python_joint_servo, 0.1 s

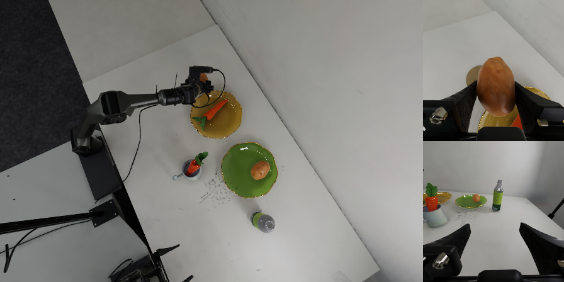R joints -1 -1 2 -2 17 -3, 181 -299 165, 97 -2 -24, 0 -99 11, 100. L joints -10 134 -112 42 54 -86, 566 316 98, 46 48 -74, 80 -59 11, 63. Camera 370 -158 955, 12 23 -96, 88 -47 0
right.servo_j([-0.025, -0.025, 0.042, -0.033, 0.298, -0.061])
right.gripper.move(0.100)
left.servo_j([-0.183, 2.338, -1.953, 0.727, 0.945, -1.493])
left.gripper.move(0.063)

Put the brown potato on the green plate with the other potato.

left.servo_j([-0.222, 2.302, -1.912, 0.676, 0.862, -1.377])
left.gripper.move(0.022)
